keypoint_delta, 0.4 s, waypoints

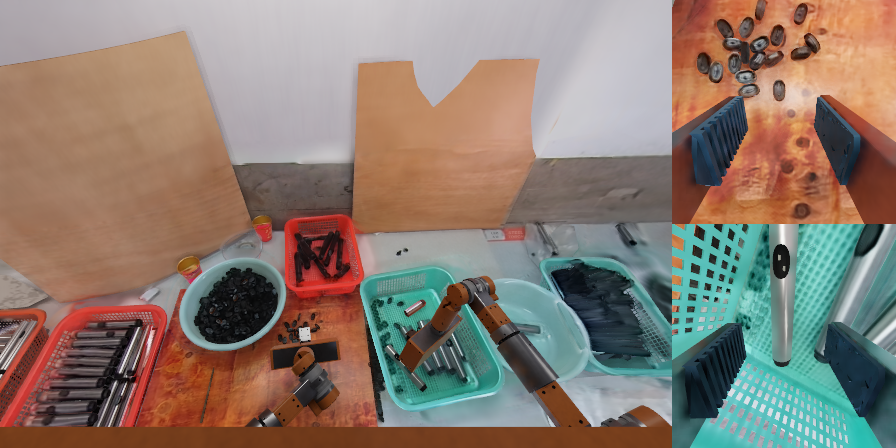R 209 868 317, -14 98 -11, 76 18 62, 51. L -84 873 357, -6 88 47, 99 0 14, 44. Base. Camera 946, 0 73 69, 100 1 0

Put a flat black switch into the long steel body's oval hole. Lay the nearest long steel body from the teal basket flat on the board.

R508552471510503514485497489 L497535534473501497522501503 B500500500
